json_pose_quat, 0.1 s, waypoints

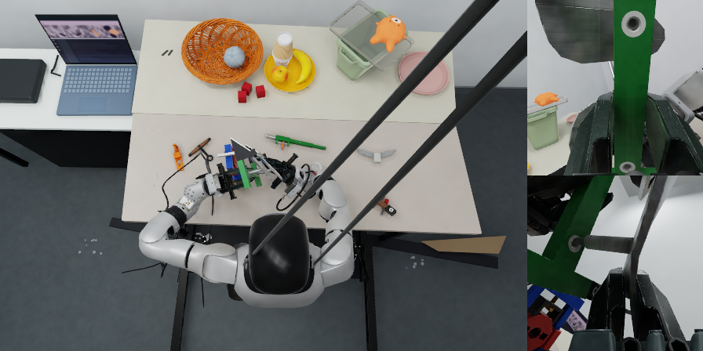R 288 30 175, 19 76 62, 51 -61 60, 4. L 237 71 216, 20 -91 35, -92 -29 -25, 20. Camera -37 39 1046, 31 0 -95, 1 -100 1
{"right": {"position": [0.288, 0.030, 0.175], "rotation": [0.204, -0.197, -0.389, -0.877], "gripper": 0.004}, "left": {"position": [0.237, 0.071, 0.216], "rotation": [0.427, 0.390, -0.413, 0.704], "gripper": 0.020}}

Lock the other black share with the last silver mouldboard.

{"right": {"position": [0.288, 0.033, 0.172], "rotation": [0.211, -0.193, -0.394, -0.874], "gripper": 0.000}, "left": {"position": [0.237, 0.071, 0.218], "rotation": [0.427, 0.389, -0.411, 0.705], "gripper": 0.000}}
